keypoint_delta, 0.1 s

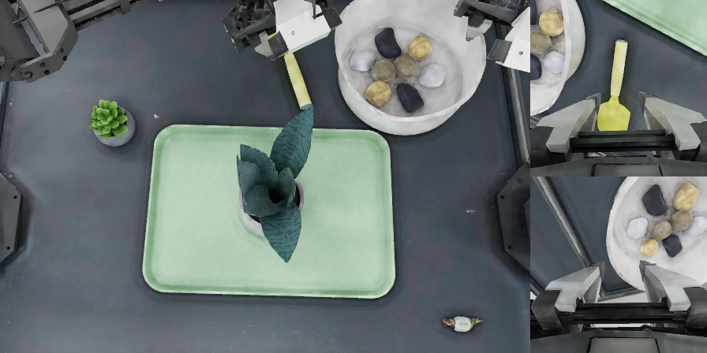R 326 649 396, -3 100 6, -97 -4 23, 44. L 38 691 414, 21 97 -15, -89 12 -44, 47. Camera 791, 1 96 28, 100 -1 0

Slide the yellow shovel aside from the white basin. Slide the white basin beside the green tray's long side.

R505496505497500498505502494 L497486509510499503502497497
